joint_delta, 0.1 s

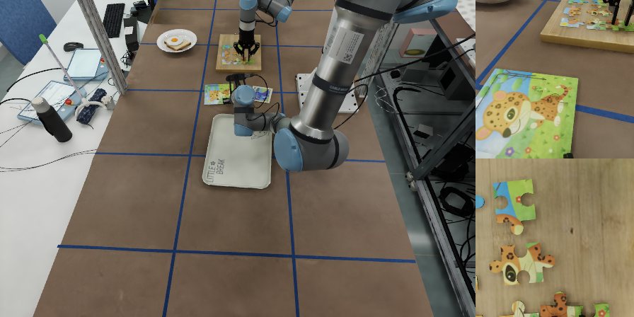R joints 28 -70 103 -82 108 162, 378 -229 36, 0 0 -100, -100 3 0, 23. L joints -27 -120 -70 -169 -106 -10, 432 75 19, 18 -68 -72, -97 -25 -1, 0. Camera 375 1115 984, 3 -59 -81, -100 -3 -1

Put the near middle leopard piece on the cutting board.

R500498507491498499501 L500501500503499500500
